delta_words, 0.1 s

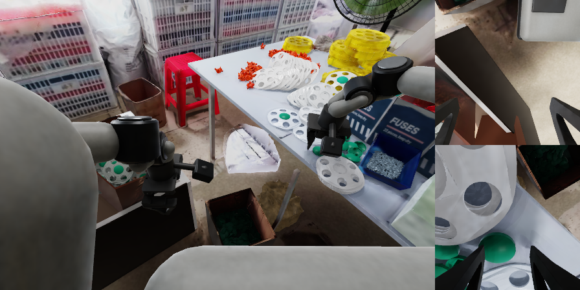R 291 449 428, 0 100 1, -96 0 28, 43. L -116 458 276, 0 100 -3, 0 -3 -100, 89. Base. Camera 468, 0 72 70, 100 0 0

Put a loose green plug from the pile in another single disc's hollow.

R left 8 tipaway 0 open 1 L right 0 B500500500
